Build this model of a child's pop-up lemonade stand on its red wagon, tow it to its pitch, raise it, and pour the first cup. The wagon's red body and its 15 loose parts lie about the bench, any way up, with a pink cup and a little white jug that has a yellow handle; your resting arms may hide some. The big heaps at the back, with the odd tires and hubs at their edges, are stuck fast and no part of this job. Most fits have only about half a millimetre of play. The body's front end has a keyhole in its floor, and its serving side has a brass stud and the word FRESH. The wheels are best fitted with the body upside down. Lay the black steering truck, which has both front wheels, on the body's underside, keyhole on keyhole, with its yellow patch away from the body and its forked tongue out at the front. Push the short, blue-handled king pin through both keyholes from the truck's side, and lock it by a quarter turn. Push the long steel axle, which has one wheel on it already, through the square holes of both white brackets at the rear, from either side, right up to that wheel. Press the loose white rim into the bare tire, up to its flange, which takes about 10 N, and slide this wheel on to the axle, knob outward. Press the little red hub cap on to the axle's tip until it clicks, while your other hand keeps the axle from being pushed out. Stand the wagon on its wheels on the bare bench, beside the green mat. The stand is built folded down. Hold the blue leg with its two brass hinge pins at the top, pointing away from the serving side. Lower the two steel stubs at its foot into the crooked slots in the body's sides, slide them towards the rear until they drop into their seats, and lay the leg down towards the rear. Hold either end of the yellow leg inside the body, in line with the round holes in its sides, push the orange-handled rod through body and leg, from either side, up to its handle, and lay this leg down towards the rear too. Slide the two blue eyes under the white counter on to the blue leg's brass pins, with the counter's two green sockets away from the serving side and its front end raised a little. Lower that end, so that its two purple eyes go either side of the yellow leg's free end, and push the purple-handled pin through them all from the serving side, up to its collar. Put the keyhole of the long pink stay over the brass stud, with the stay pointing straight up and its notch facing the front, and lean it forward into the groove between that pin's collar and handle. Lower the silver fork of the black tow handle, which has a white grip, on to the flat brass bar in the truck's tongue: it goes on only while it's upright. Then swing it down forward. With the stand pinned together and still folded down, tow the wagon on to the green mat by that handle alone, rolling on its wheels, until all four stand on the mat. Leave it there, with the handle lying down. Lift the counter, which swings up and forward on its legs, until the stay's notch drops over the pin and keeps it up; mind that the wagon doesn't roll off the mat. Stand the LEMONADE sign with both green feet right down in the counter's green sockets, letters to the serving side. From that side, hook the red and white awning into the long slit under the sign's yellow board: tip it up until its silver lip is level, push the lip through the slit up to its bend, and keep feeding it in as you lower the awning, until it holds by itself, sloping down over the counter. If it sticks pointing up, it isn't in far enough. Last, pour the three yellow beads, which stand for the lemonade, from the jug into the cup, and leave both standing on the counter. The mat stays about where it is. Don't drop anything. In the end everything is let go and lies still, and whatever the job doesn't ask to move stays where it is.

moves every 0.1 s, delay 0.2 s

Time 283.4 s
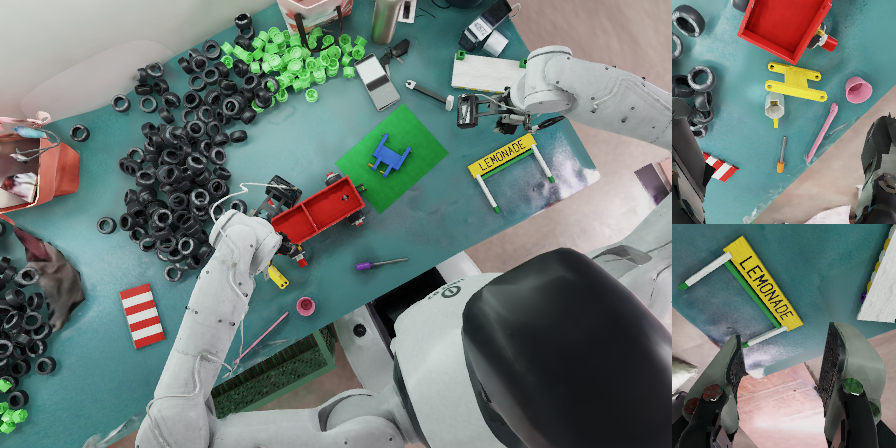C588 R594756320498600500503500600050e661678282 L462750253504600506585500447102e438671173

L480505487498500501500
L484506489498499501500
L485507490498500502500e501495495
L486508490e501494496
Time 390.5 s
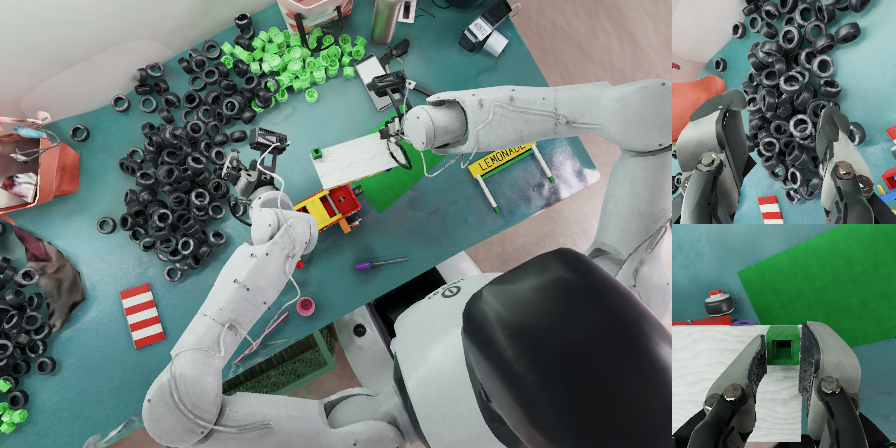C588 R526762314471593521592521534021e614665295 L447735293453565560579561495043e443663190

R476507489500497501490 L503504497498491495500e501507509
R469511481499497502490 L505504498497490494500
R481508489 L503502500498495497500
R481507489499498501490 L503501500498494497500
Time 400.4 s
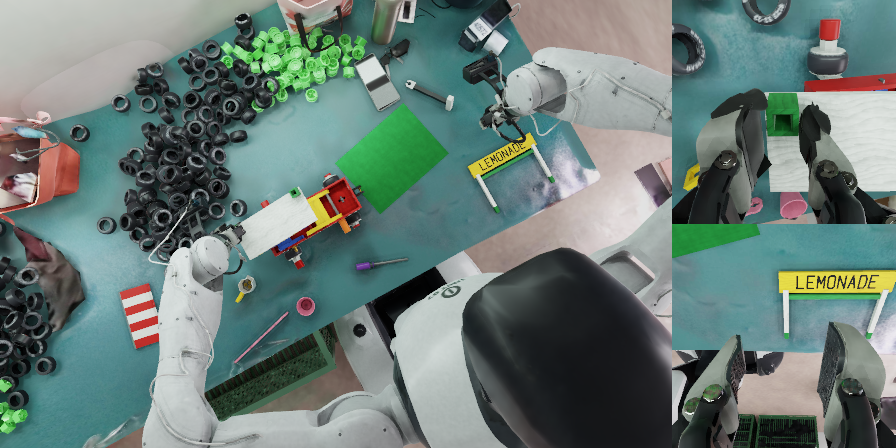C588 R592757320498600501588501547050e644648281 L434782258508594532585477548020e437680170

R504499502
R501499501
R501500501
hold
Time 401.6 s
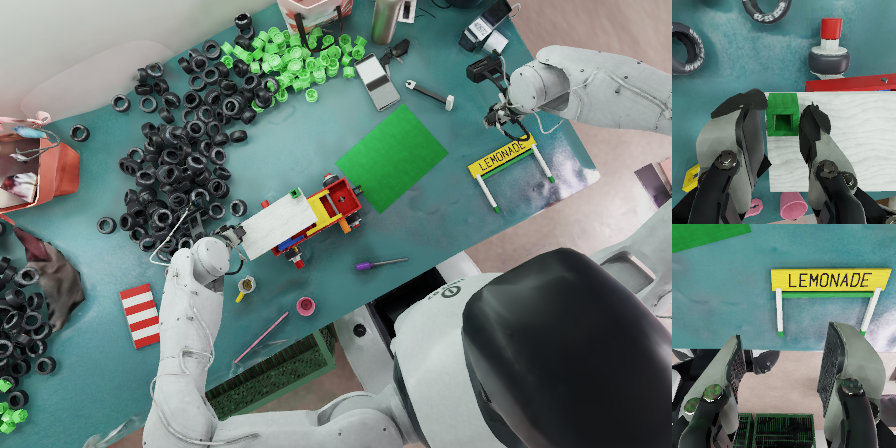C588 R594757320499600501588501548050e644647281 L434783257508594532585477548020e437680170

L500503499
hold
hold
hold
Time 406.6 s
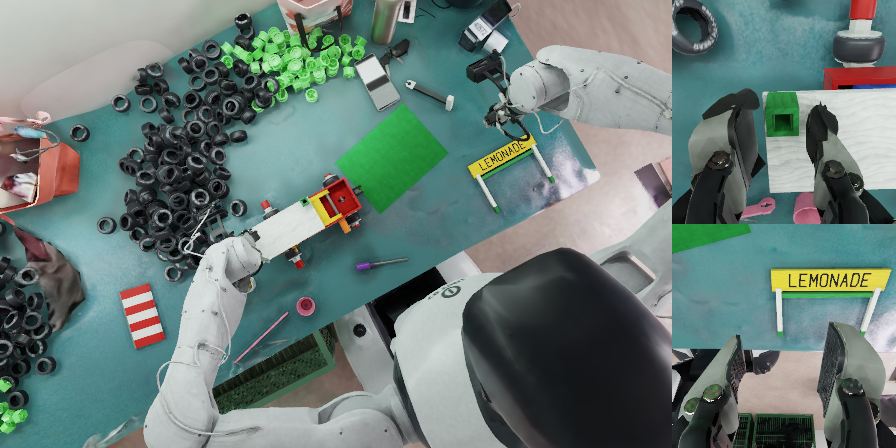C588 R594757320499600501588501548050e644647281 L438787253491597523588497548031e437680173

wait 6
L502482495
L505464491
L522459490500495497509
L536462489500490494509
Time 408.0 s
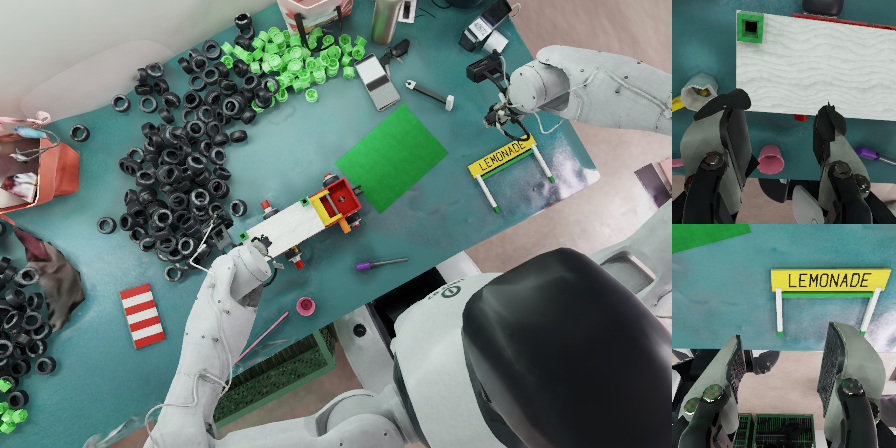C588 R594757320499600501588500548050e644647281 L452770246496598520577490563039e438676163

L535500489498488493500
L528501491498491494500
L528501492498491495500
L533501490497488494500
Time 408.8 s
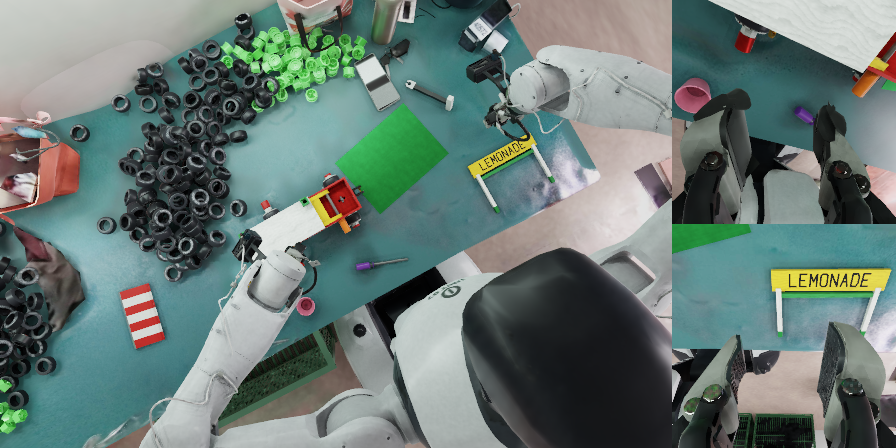C588 R594757321499600501588500548050e644647281 L475769239505599515549485586039e438673167

L528501491498492495500e501492513
L533501490496488494500e502488519
L525500491496491497500
L526500492497491497500
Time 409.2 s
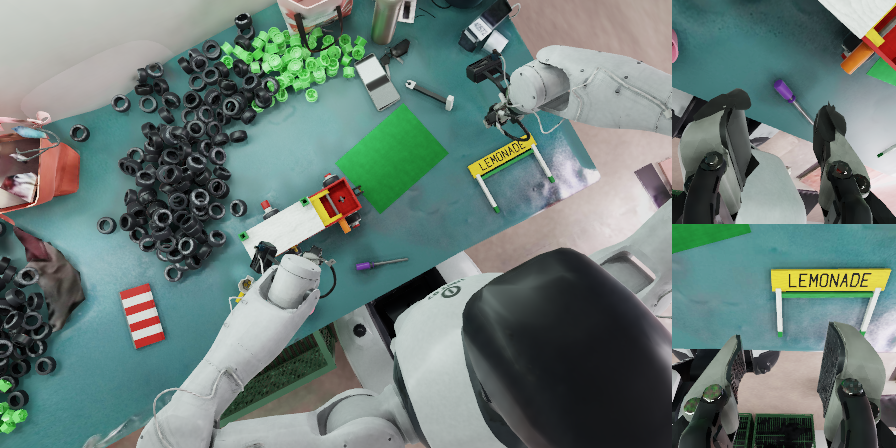C588 R594757321499600501588500548050e644647281 L488769235510599512532485593039e438672172

L532501490496488495500
L527502490497492496500
L520514492497493497500e502502519
L520526493496491496500e503509524
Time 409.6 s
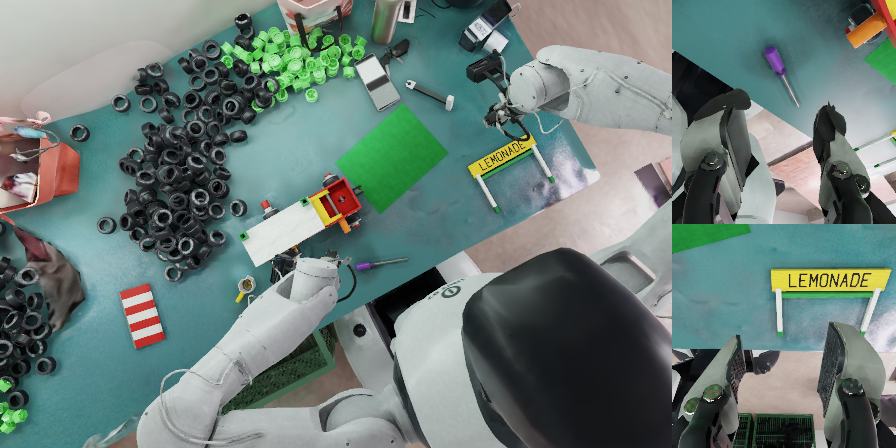C588 R594757321499600501588500548050e644647281 L497769233514599510518488598039e439671178

L517529491495491496500
L514531492496491497500
L513534493496492497500
L513534492495493497500
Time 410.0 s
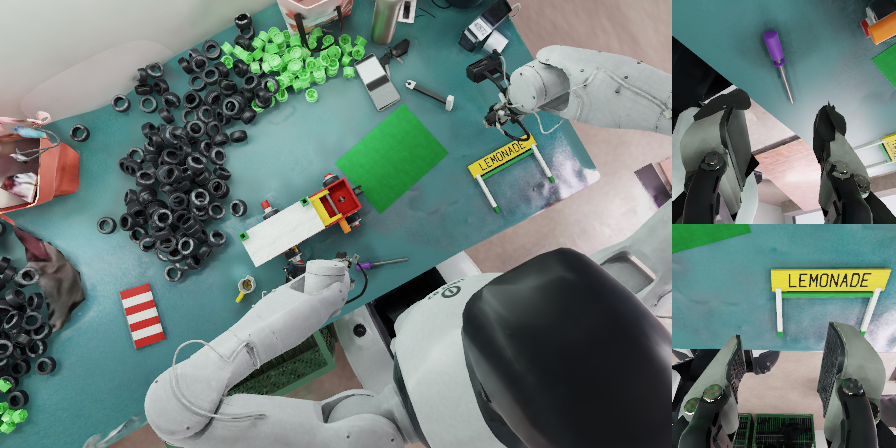C588 R594757321499600501588500548050e644647281 L505780231518598508503491600039e440675187

L509524494496495498500
L508519494497496498500
L507518496498495498500
L507517495498496498500
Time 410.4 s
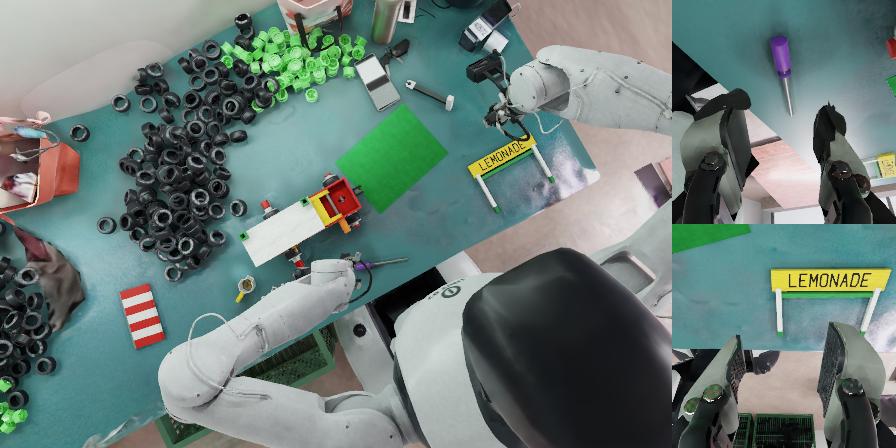C588 R594757321499600501588500548050e644647281 L509790229520598506494496600039e441682192

L506515496498497499500
L505512496498498499500
L504509497498498499500e501511499
L504508498e500510498
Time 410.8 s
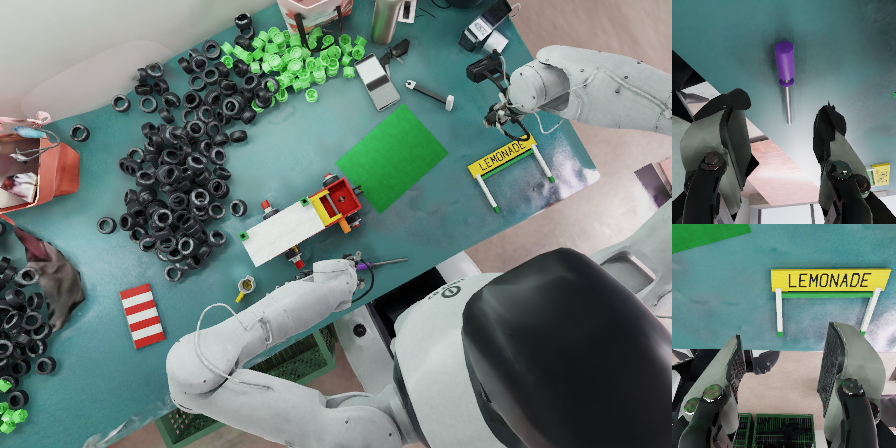C588 R594757321499600501588500548050e644647281 L511796228522598504489498599039e442686194

L504508498499498499500
L503508498
L504507498499498499500
L503505498
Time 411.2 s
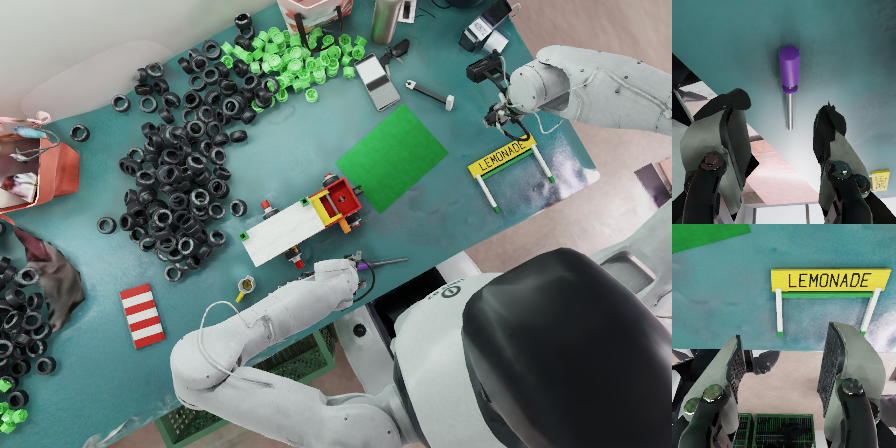C588 R594757321499600501588500548050e644647281 L512799228522597504487499599039e442689195

L502502499
hold
hold
hold
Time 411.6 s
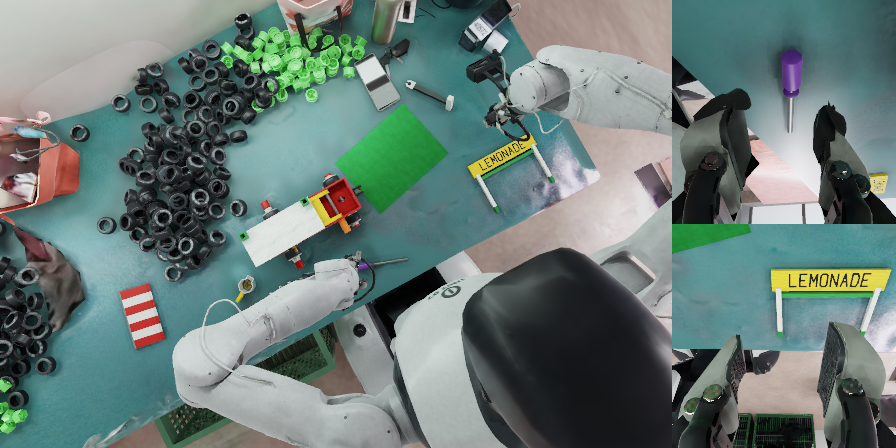C588 R594757321499600501588500548050e644647281 L512800228523597503485500599039e443692196

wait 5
L504513503
L507524506
L506526505
L504517503
L503514501
L503513501
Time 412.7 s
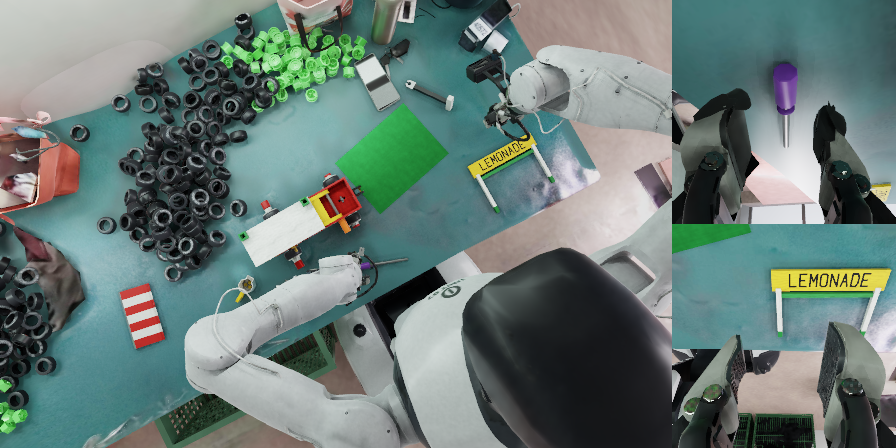C588 R594757321499600501588500548050e644647281 L515809230523597503485500599039e446696200

L502512499
L502510499
L501509499
L501508499
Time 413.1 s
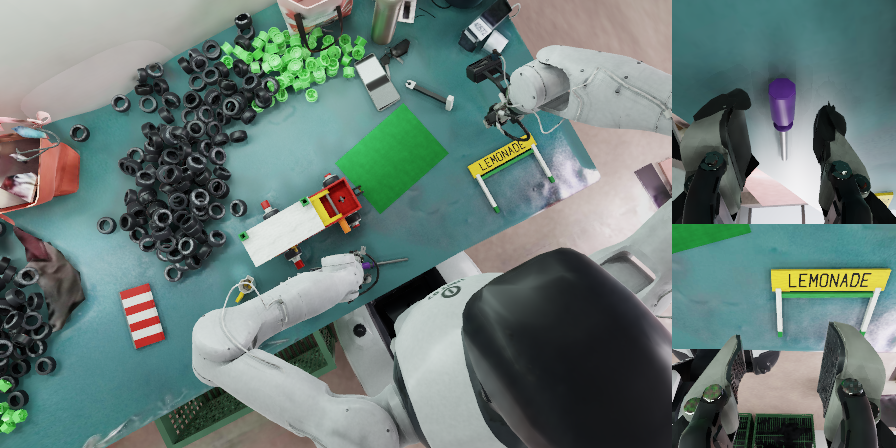C588 R594757321499600501588500548050e644647281 L516813230523597504485500599039e448700201

L501507499e501508498
L501507499e501508497
L501506500
L500504500500500500461
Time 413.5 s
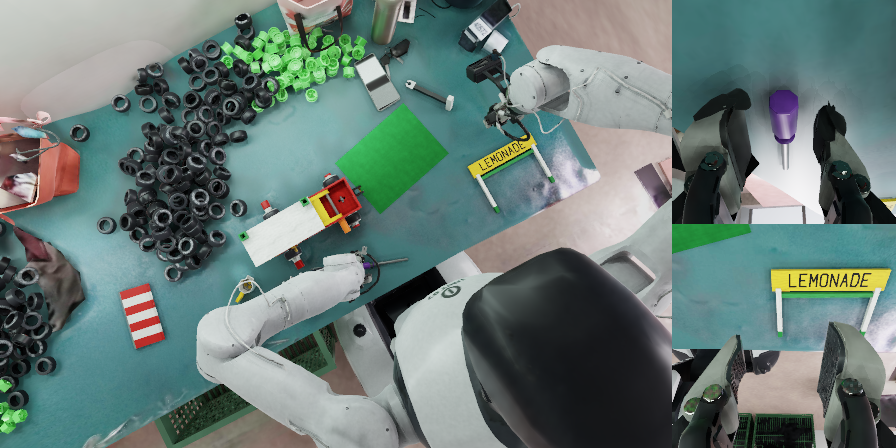C588 R594757321499600501588500548050e644647281 L517816230523597503485500599039e448702202

L500501500500501500461
L499500500500500500474
L499500500500500500483
L500500500500500500483
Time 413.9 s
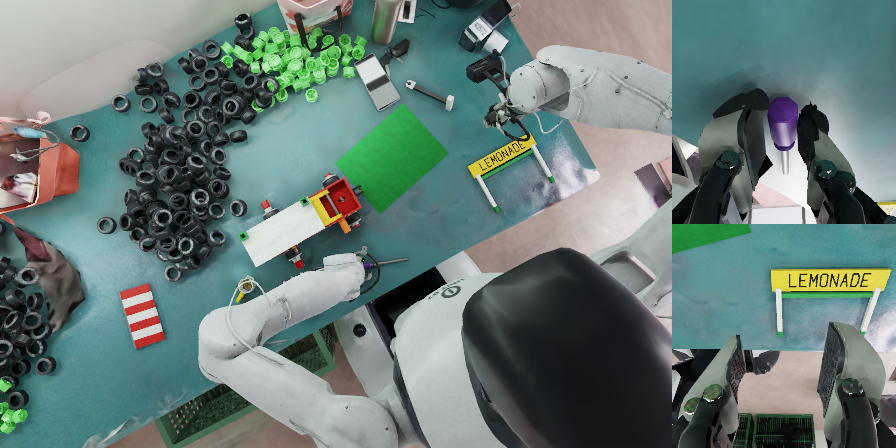C588 R594757321499600501588500548050e643647282 L517817230523597503485500599018e449702201

L499500500500500500483
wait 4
R486502495499496501492 L502488500
R472505489499492502492 L505477500
R466507485498490503495 L508470502500500498490
R478506489498493502500 L506480502
R479505490499493502500 L513482503501499497490
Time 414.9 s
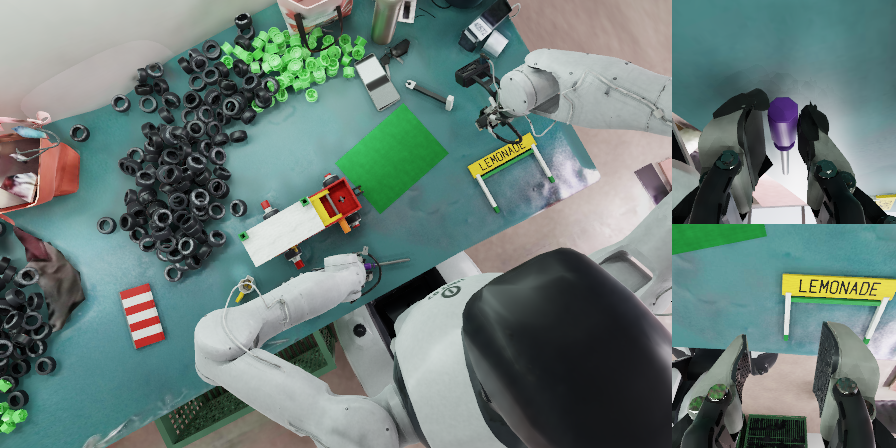C588 R585758317496600500583503556042e640648283 L518810230524597503485501599018e447700201

R473506489499490503500 L524479502500498495490
R468506486498488503500e487510510 L530475504500497493490
R480505491499493502500e493510508 L520484504500498496490e501504499
R481505491499493502500 L520484503500499496490e501505499
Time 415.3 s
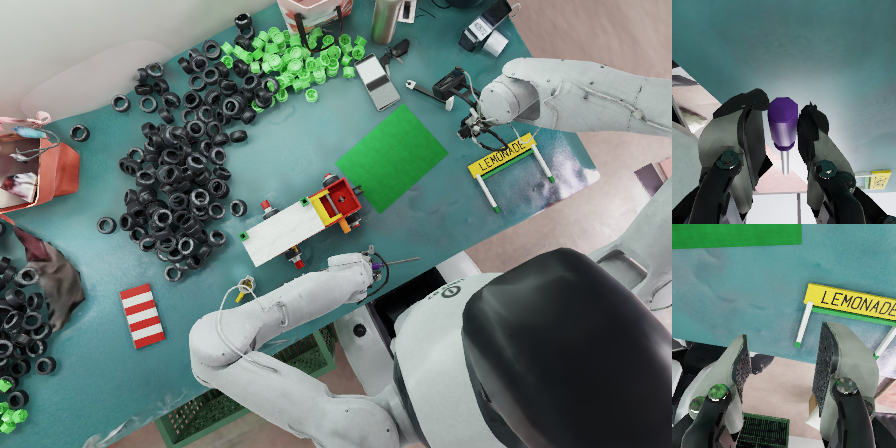C588 R574760314493600498575507566042e635649286 L526802231530595503481502598018e447698201

R478505490499490503500 L527479502499498494490
R474505489499488504500 L530475504499497493490
R483504493499493502500 L520484503500498495490
R483505493499493502500 L519483503500498495490
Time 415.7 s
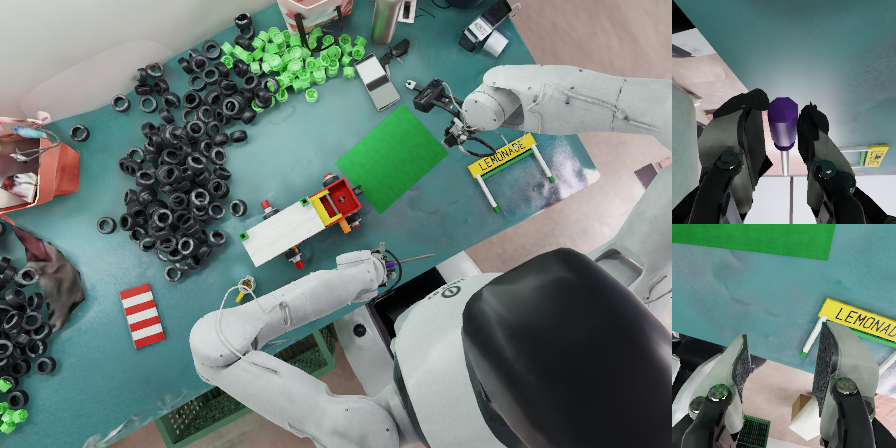C588 R565762310489599495565511575042e630652289 L535794232536593503478505597018e447699201

R477505491499490503500e491510507 L524477503499497494490
R474506489500488504500e489511507 L528473505500497493490
R482504491499492503500 L518482504500499496490
R483504491499493502500 L517481503500498496490
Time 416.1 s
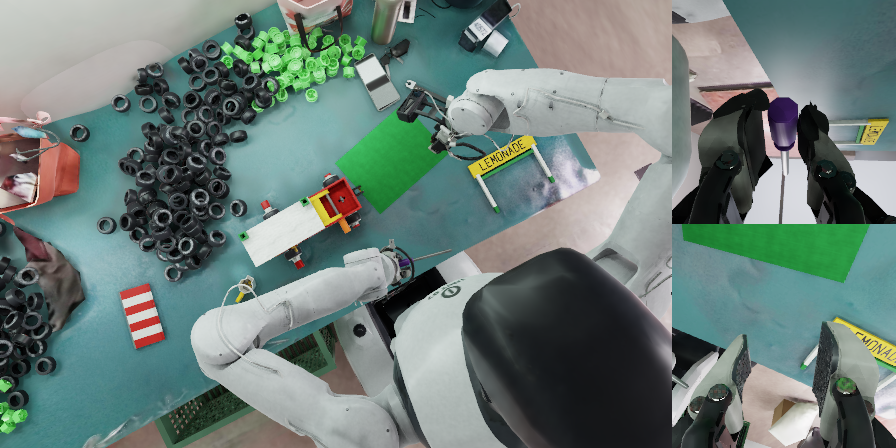C588 R557763307485599493554514583042e626654291 L544786234544590504474508596018e448699203

R477505491500490503500 L521475505499496494490e502505501
R474506488500488504500 L525470505499497493490e503507501
R483504492500493503500 L518480503500498495490
R483504493500493503500e493510504 L517480503500498495490
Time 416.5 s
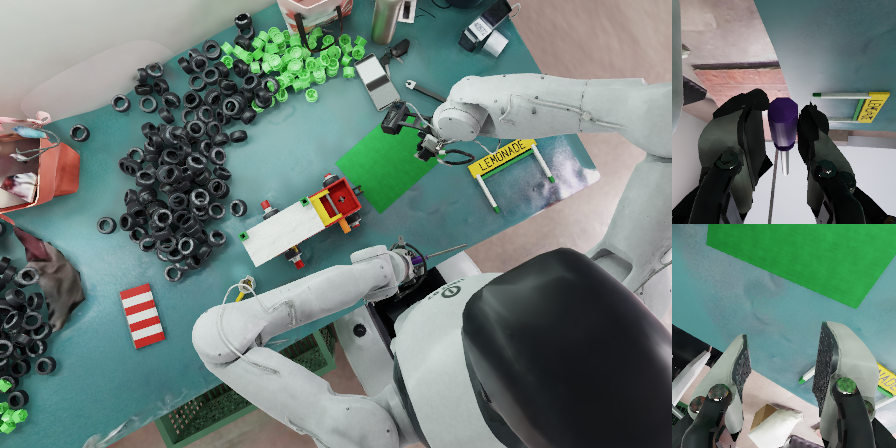C588 R548765303482598491541516590042e621656292 L551777236549587505471511595018e449700204

R477505491500490504500e490512505 L519474504498496494490
R474506487499489504500 L522469506499496493490
R483504492500493503500 L514479505500498495490e503511498
R483504493501493503500 L513478505499497495490e503515496
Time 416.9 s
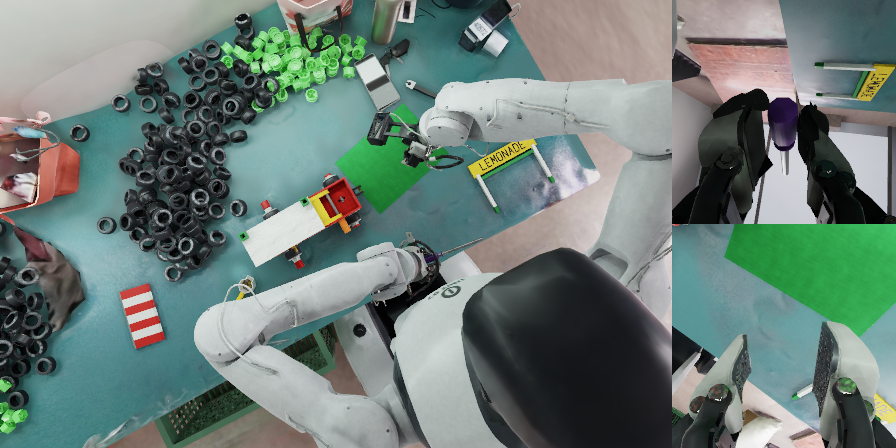C588 R540766300478597488528518594042e616659294 L558767238556583507466515593018e450701205

R477505491501490504500 L517472505498495493490
R473506488500488504500 L519467507499495492490
R483504492500493503500 L513478504499497495490
R483504492501493503500e492511503 L511477505499496495490e507520497
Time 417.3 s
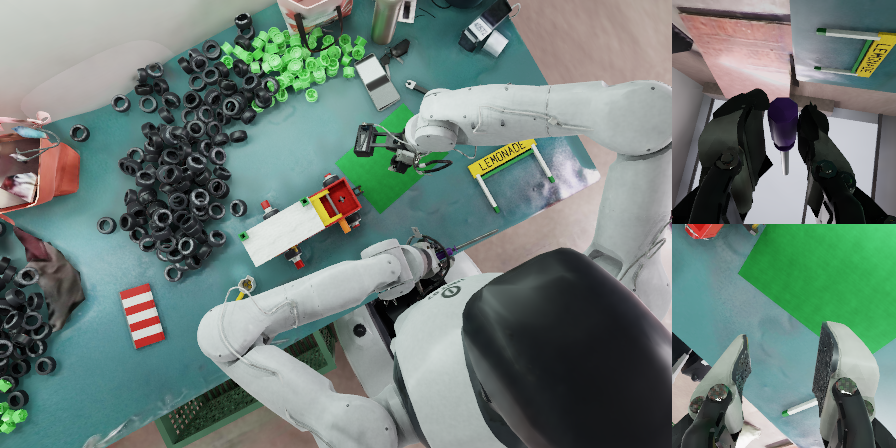C588 R532768297475596487517518597042e611661294 L563759240561579508463519591018e451705205

R477505490501490504500e489514503 L513471507498495493490e509526495
R473506487500489505500 L517465508498494491490
R483504492500493503500 L511477505498496494490
R480505491501492504500 L508483506498495493490e509523493
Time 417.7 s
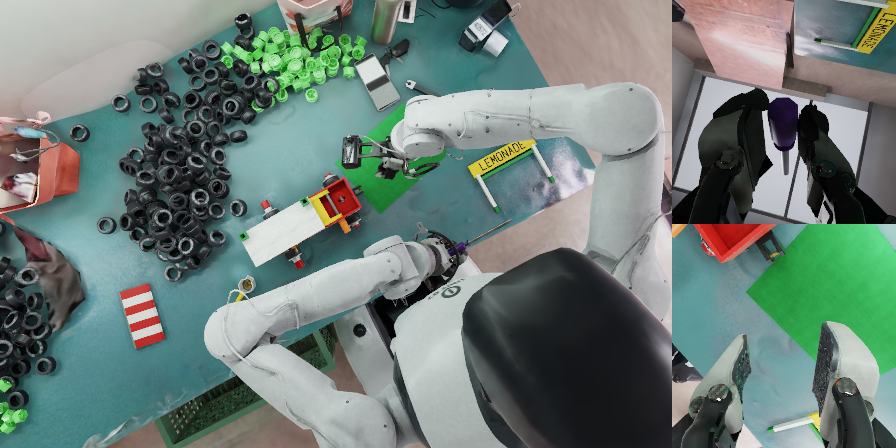C588 R522770293471594484501517599042e605665295 L569746244568573512457526587018e454711204

R471506489502488506500 L507483510496491491490e511532487
R474506487501490505500 L507484509496491491490
R474506488501490505500 L503487508496491491490
R470506487502487506500 L499487509495490490490e508524482
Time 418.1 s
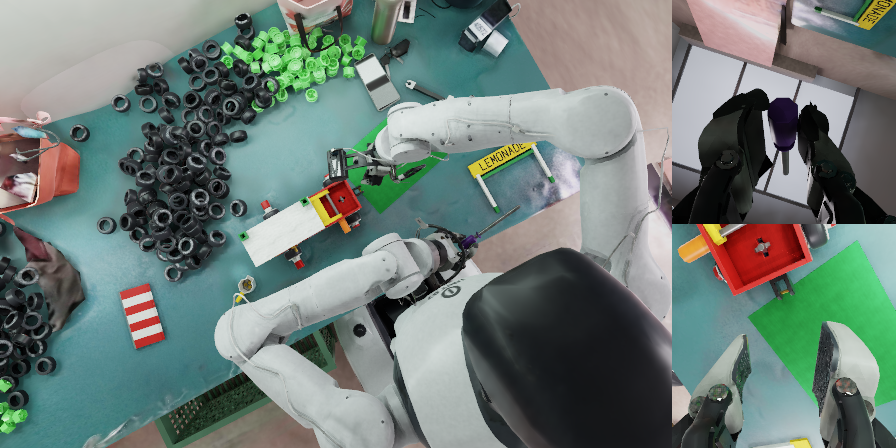C588 R513771289467593482486514598042e598669294 L571740247573566516452534581018e457719201

R474506488502490505500e485517499 L497490508496492492490e512527481
R474506489502491504500e486519498 L496492507496492492490
R469507486501490505500 L493493507495491492490
R467506485501490506500 L490494507495491493490e510520478
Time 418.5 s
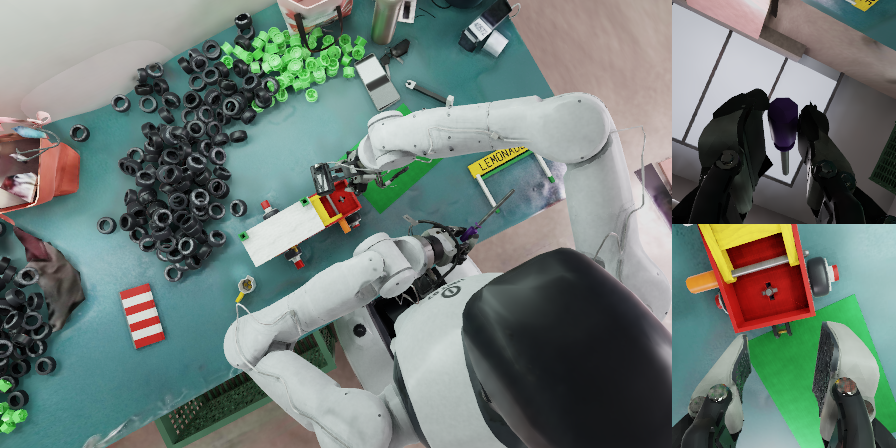C588 R502773285463591480470509595042e591674293 L571736251578558522447544572018e460726195

R468507486502491505500 L488496506495491493490e513524474
R467507486502491505500 L488496504495490492490
R466507484502491505500 L485498504495490493490
R478505490501495503500 L490499502497494496490e512515481
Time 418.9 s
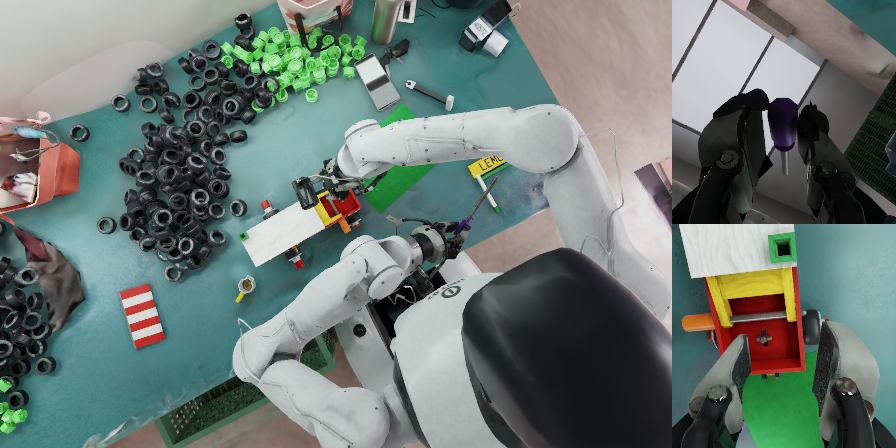C588 R488775280459588477456503590042e583679290 L566734254580552529442555561018e463733186

R492503495e497510498 L483503501495492495490e516519471
Re502507502 L475502501492487491490
L467509499491485492490
L466511495492486493490e512507452
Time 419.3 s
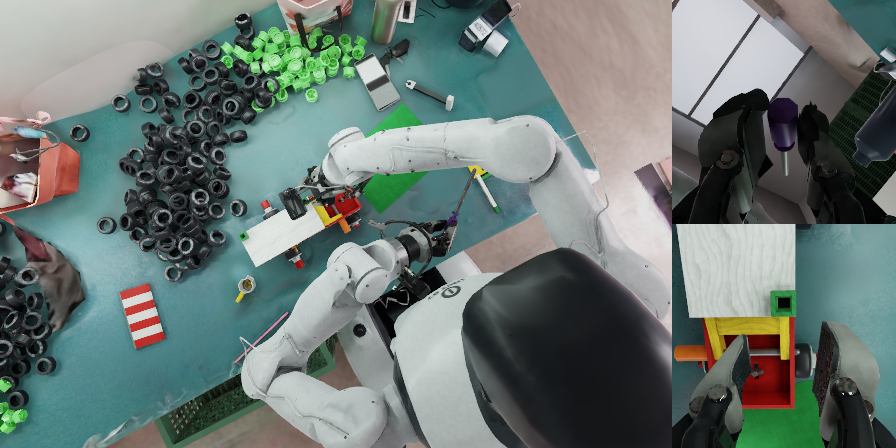C588 R482777277458588476451501587042e578683287 L559734255580548535440562551018e466737176

L475510495494491496490e519511463
L477509493494491496490
L473511491494489495490
L471514489494490496490e518501460
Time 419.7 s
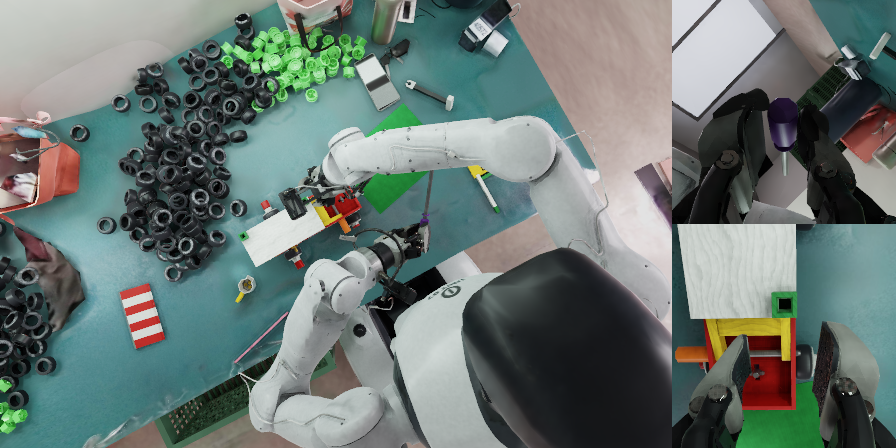C588 R482777277458587476452501587042e578684288 L546739254577546545438572531018e470739158

L474518487494491497490e526504462
L476519487494490496490
L475522485493491497490
L484514490495495499490e524502480
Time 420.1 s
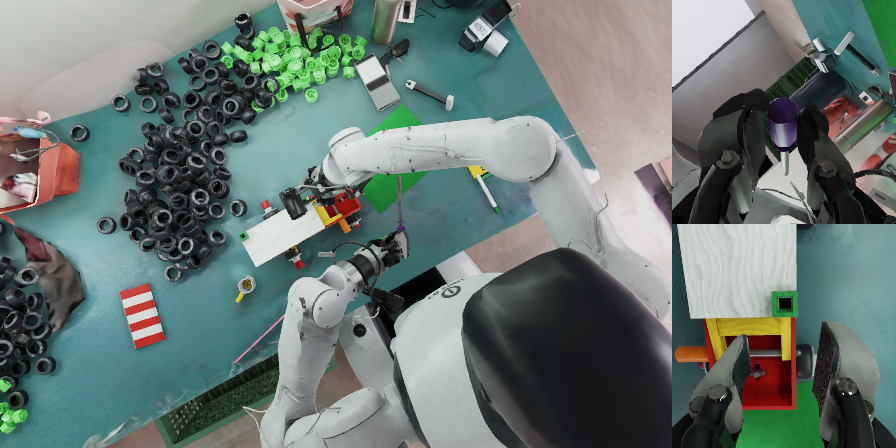C588 R482777277458587476452501587042e578684288 L535746250572546552439577516018e476739144

L486518491496495499490e532507483
L485522490496493497490
L481530486494493498490
L488520490496496499490e526501487
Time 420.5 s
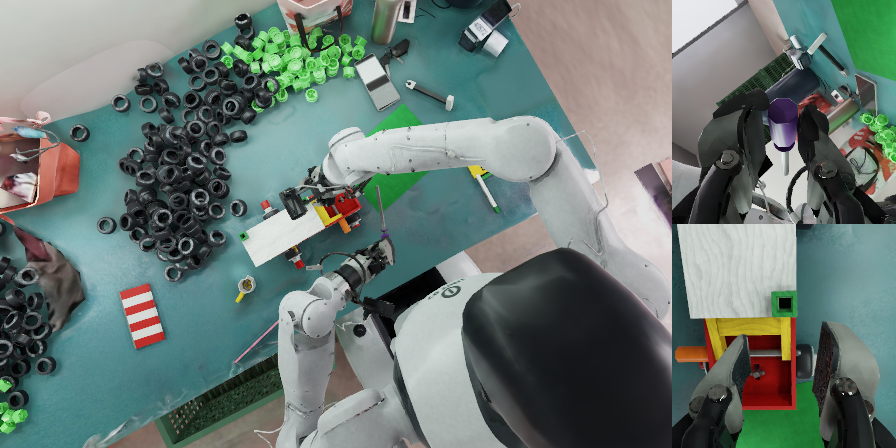C588 R482777277458587476452501587042e578684288 L528754246568548555439579506018e485738135

L488519489496496499490e531503489
L485522488496493498490
L482529483494493499490
L489519488496496499490
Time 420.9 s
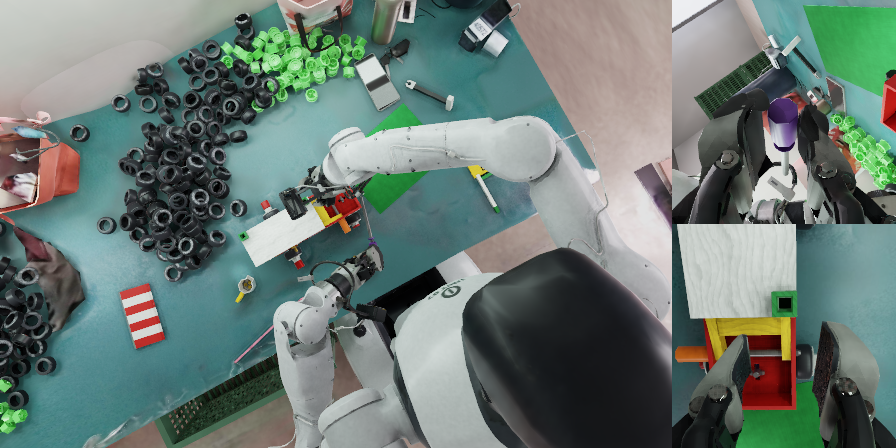C588 R482777277458587476452501587042e578684288 L521763241565551557440580497018e493737128

L489519488497496499490e521499493
L486523485496495499490e525498492
L483527482494493499490
L488518487496496500490
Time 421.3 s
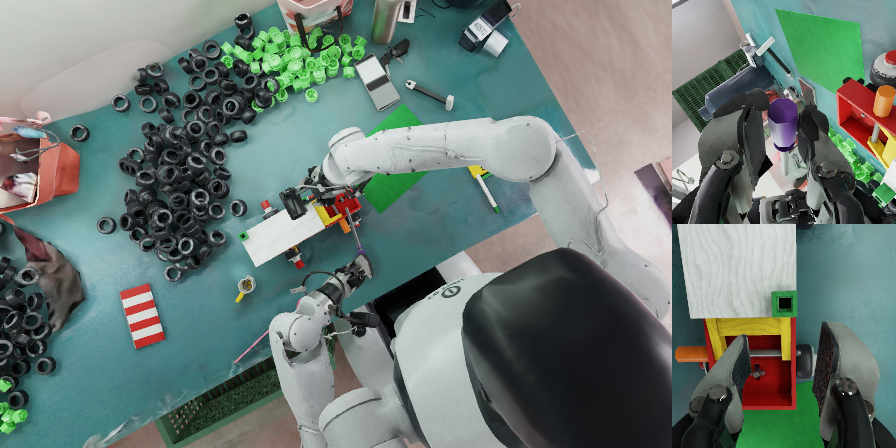C588 R482777277458587476452501587042e578684288 L516772236562553558441580489018e498735124

L489518486496496499490
L486522482496495499490e516496494
L485525480495494500490e519496494
L490517486496495500490
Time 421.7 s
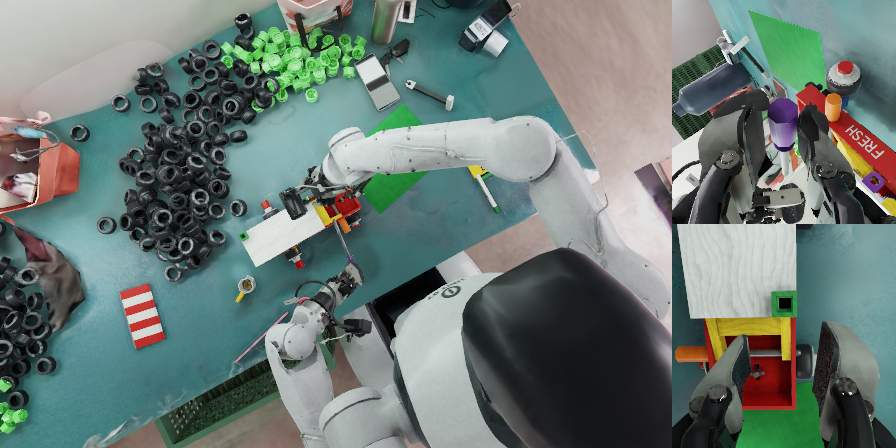C588 R482777277458587476452501587042e578684288 L510780229558557558442579481018e503733121

L492514488497497499490
L492513488497497499490
L492513489497497500490
L494510491e510500500
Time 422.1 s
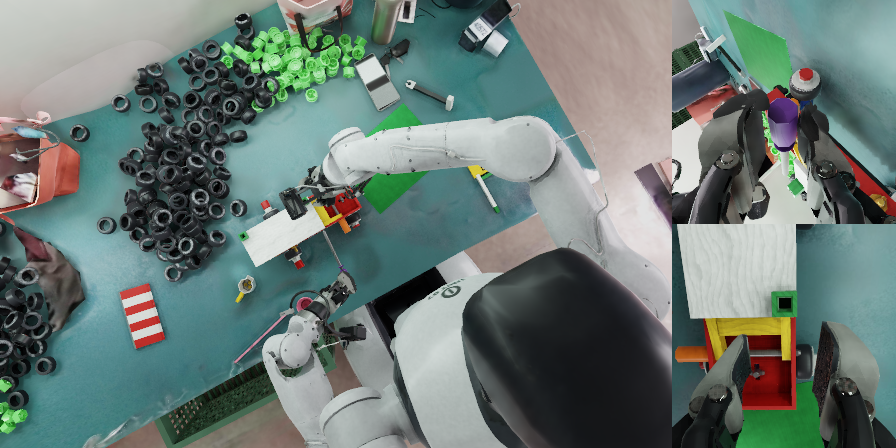C588 R482777277458587476452501587042e578684288 L506787224555559559443578474018e507732119

L495508493498498500490e511501501
L496506495498497500490
L497505495
L497505495
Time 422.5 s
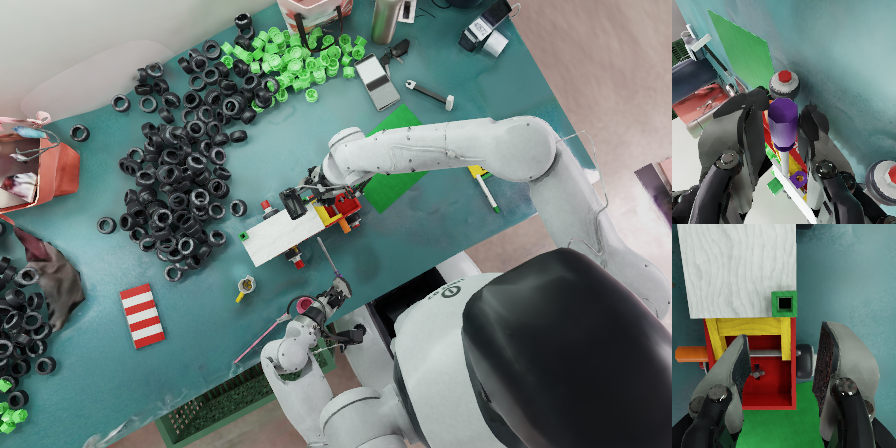C588 R482777277458587476452501587042e578684288 L504791221553561559444577470018e509732119

L497505495499499500490
L497505495
L498504496
L499502498
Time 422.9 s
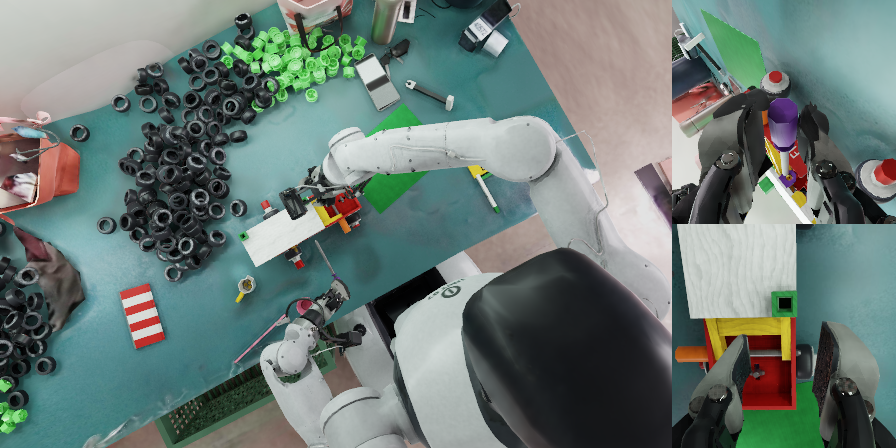C588 R482777277458587476452501587042e578684288 L503793219552562559444577469018e510731118

Le505502502
Le505502502
hold
hold
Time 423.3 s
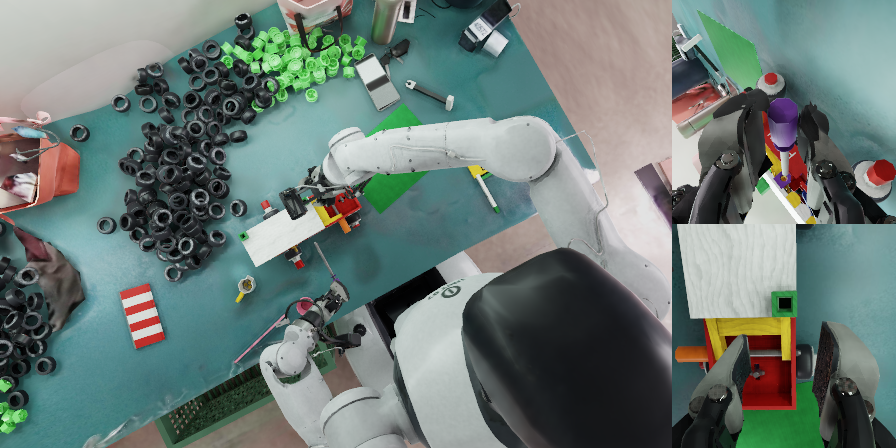C588 R482777277458587476452501587042e578684288 L503793219552562558444577469018e510731118

hold
R496508497
R493514495500499500500
R493516492
R496512494
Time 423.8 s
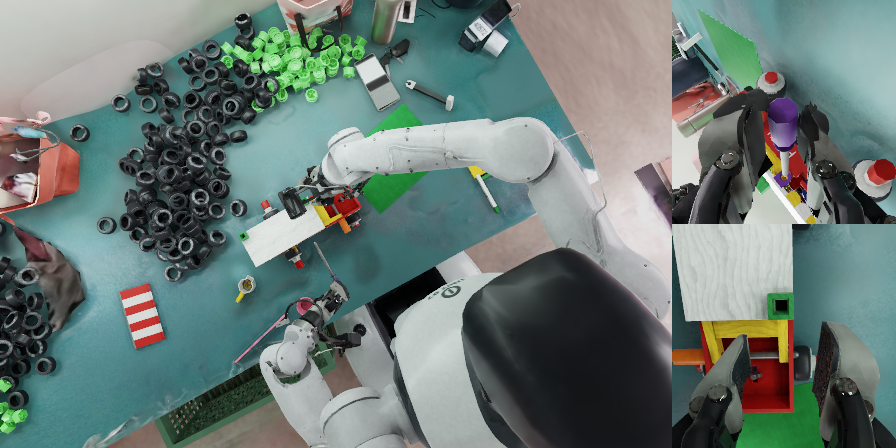C588 R481779277458587476451501587042e577685287 L502793219552562559444577469018e511731119

R497510496
R496509497
R497508496
R497507496
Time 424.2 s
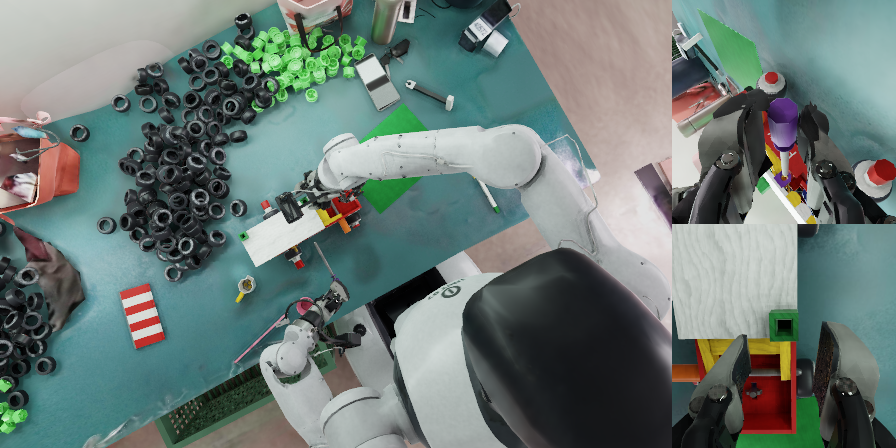C588 R479784275458587476451501587042e574689285 L503793219552562559444577469018e511731119

R498505498
R498505498
R498505497
R498506496
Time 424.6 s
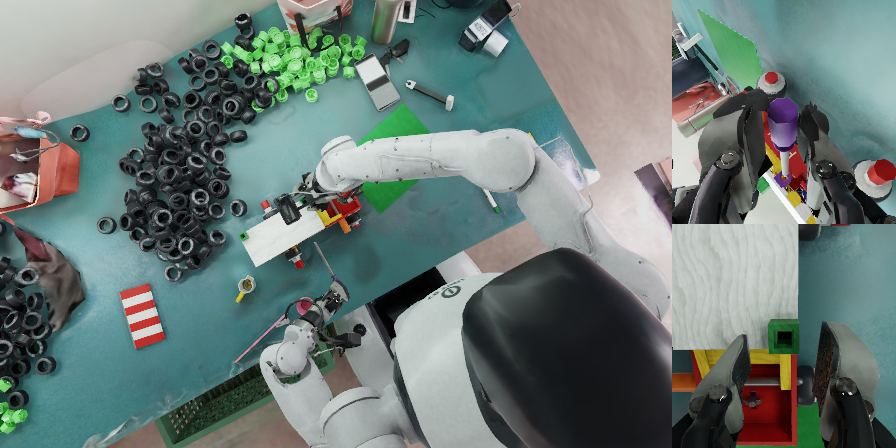C588 R478786275458587476451501587042e573691284 L502793219552562559444577469018e511731119

R499504497500499500460
R499502498500499500460
R499500499500499500472
R500501499500500500481e502504501
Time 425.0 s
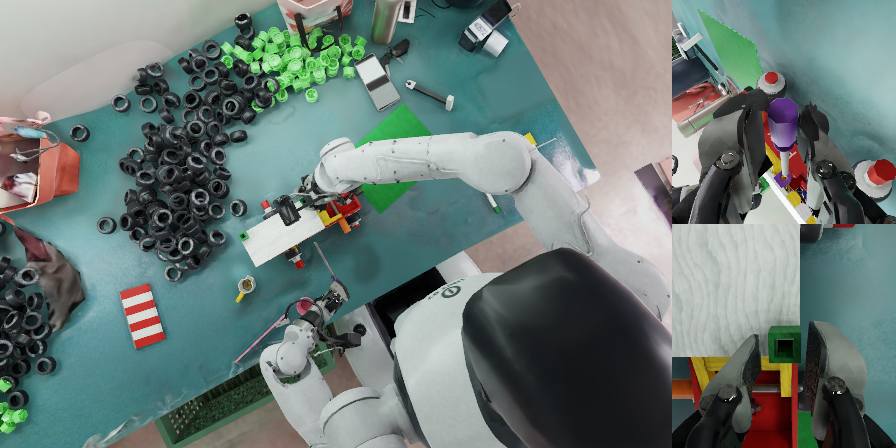C588 R477787274458587476451501587021e572692283 L502793219552562559444577469018e511731119

R500501499500500500481e503504502
R500501499500500500481
hold
hold
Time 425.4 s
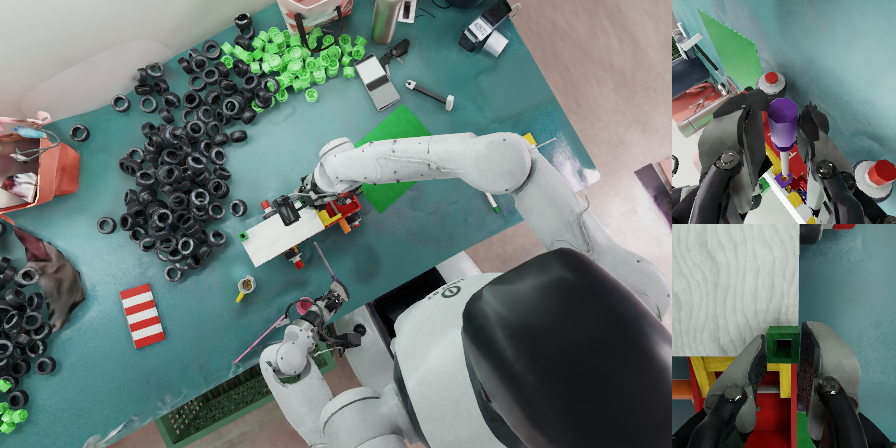C588 R477787274458587475451501587021e572693283 L502793219552562559444577469018e511732119

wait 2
L499499503499499500490
L498498505
L498497507
L498497507
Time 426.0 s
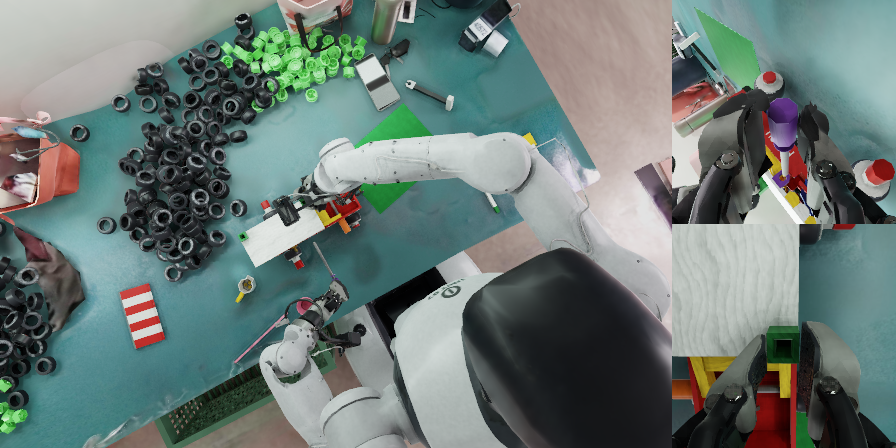C588 R477787274458588476450500587021e572693283 L502793220552563558444576467018e510732119

L498498506500499499490
L499499504
hold
hold
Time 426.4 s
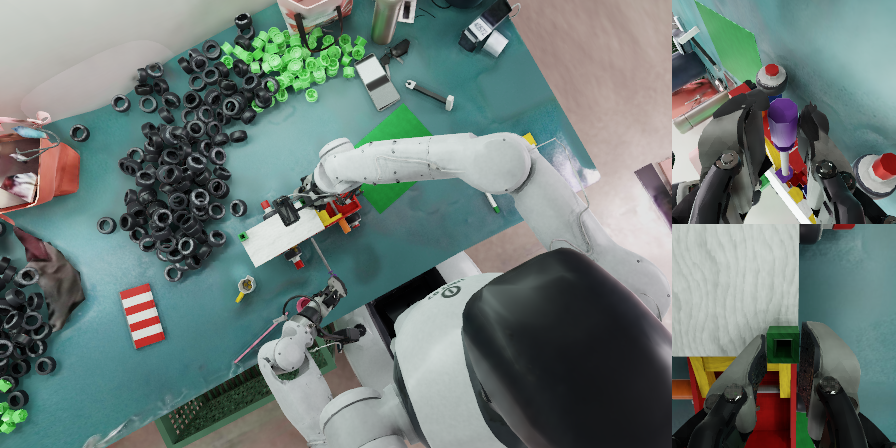C588 R477787274458588476450500587021e572693283 L501792222551562559445577467018e510733120

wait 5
L500500501
L499499502
L499499502
L498500503
L498500503
